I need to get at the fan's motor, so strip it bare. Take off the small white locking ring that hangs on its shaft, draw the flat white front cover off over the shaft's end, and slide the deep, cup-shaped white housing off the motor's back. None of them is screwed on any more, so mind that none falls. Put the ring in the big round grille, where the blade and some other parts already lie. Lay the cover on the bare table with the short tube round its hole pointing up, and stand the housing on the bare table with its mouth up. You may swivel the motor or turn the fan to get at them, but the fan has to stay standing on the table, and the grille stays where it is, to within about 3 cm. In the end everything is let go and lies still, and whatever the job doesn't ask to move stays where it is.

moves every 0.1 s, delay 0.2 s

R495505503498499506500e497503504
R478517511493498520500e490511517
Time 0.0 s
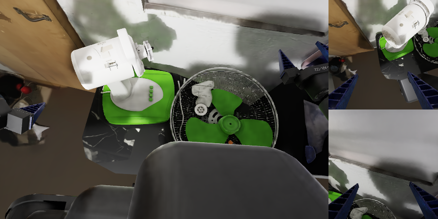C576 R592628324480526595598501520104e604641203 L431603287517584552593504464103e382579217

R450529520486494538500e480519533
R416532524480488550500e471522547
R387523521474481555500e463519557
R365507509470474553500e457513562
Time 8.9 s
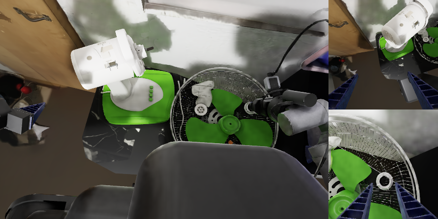C576 R596710309495588547599500511046e612635217 L431603287517584552593504464103e382579217

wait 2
R493498502500501502500e499501501
R471494509501502510500e494506505
R438486519503504522500e486514510
R413473526503506532500e479518514
R396456528502505538500e474520519
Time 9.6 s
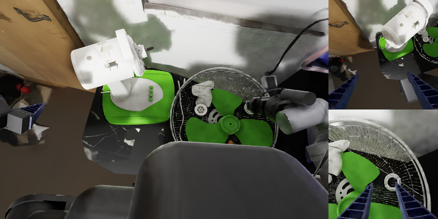C576 R587709311486587547599511508046e610637218 L431603287517584552593504464103e382579217

R388437528502503542500e469521522
R386419523501501546500e465520523
R394405517499499546500e463517524
R408398509498496543500e463513524
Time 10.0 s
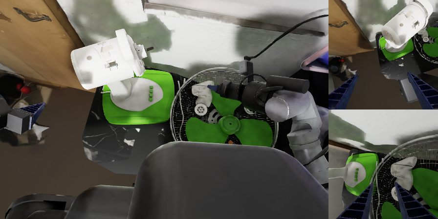C576 R542688321443565551576565502046e598645225 L431603287517584552593504464103e382579217

R426400500499494539500e466509521
R446411495498493533500e470506517
R465430494498494525500e476504514
R481458496500496514500e486502508
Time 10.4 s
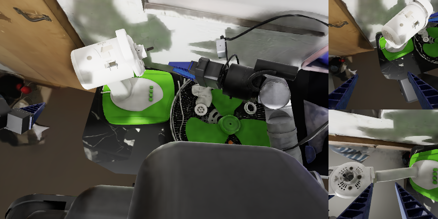C576 R506647323413521544524597502046e585650234 L431603287517584552593504464103e382579217

R493484498500499505500e495500503
R499495500
hold
hold
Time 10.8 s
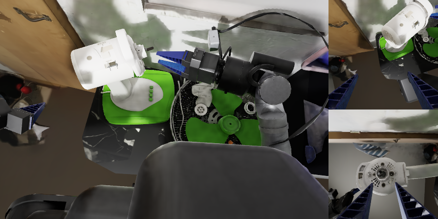C576 R499632321409505540506600502046e579651237 L431603287517584552593504464103e382579217

hold
R490501505507500502500
R481501509514501503500
R478501508513501504500
R480499508512500504500e497499505
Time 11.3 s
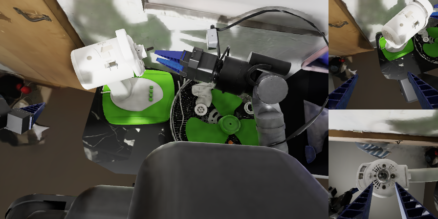C576 R497632323409501541505599510046e577651237 L431603287517584552593504464103e382579217

R484499506506500502500e508495508
R488502505
R492499502
R495499502
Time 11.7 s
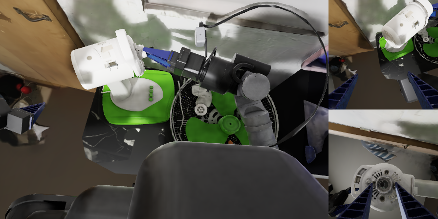C576 R490632325409492541502597523046e574651239 L431603287517584552593504464103e382579217

R497499501500500500460e509496504
R498499500500500500460e510496503
R499501499501499500467
R499500499500499500467
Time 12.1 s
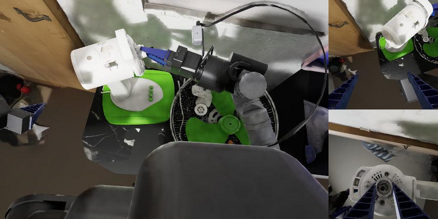C576 R488632326409492542502597523034e575650240 L431603287517584552593504464103e382579217

R499500499500500500467
R504499501
R509498503
R520498507
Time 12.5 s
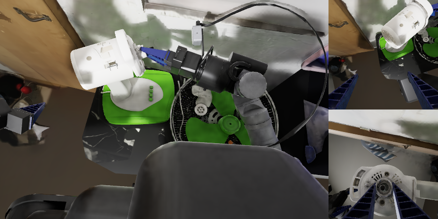C576 R488632326409492541502597523034e576650240 L431603287517584552593504464103e382579217

R527498510e519491506
R532498513e520490507
R533499513
R521498509
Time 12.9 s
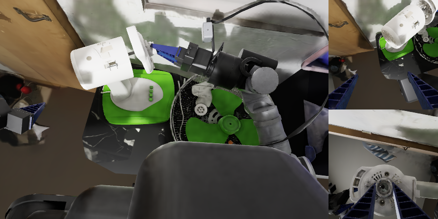C576 R497631329409491541501597524034e581648242 L431603287517584552593504464103e382579217

R521502501502501497490
R527506493505502494490
R527511487506503492490
R517512482506503492490
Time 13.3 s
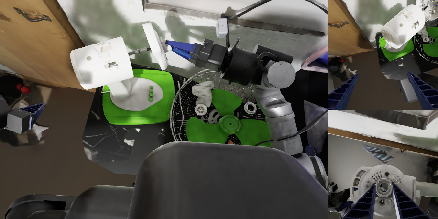C576 R507632330409494541505597526034e586646241 L431603287517584552593504464103e382579217

R511510483506502493490
R507505490504502496490
R505504493503502497490
R504505492503501497490
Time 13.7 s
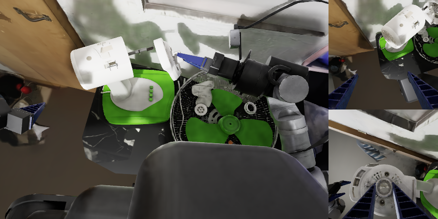C576 R513637324410500544516593532034e592647234 L431603287517584552593504464103e382579217

R504505492502501498490
R503504493502501498490
R503503494502501498490
R502502495502501498490
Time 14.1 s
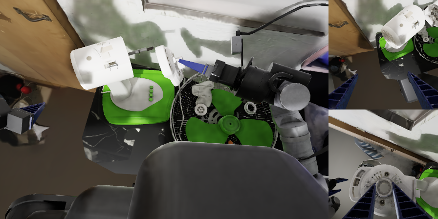C576 R514639321411502545520591536034e593647229 L431603287517584552593504464103e382579217

R503503496
R502503495502501498490
R502502496
R501500498
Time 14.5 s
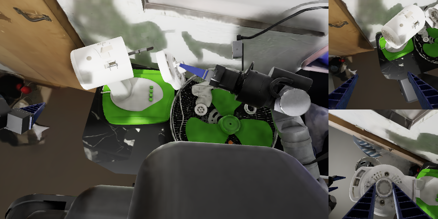C576 R515641318412504546524590538034e594648226 L431603287517584552593504464103e382579217

hold
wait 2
R496505498501499498490e499500500
R485520491504495492490e497501502
R470540481508490485490e494502505
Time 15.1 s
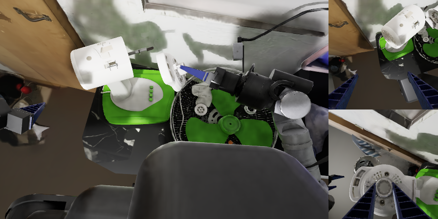C576 R515642318412505547525589539034e594648225 L431603287517584552593504464103e382579217

R459557470512484479490e491503507
R454570458515478475490e489504508
R456577448518474473490e488504509
R462579441521470472490e488503508
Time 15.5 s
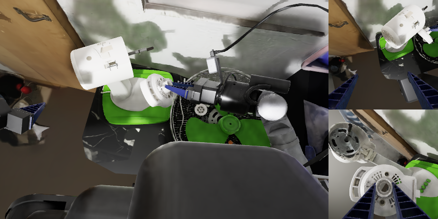C576 R503661308408523533538573557034e591649227 L431603287517584552593504464103e382579217

R471577438522467473490e488503509
R481570441521466476490e488503509
R491561446519467480490e488503508
R497549456516470483490e490502507
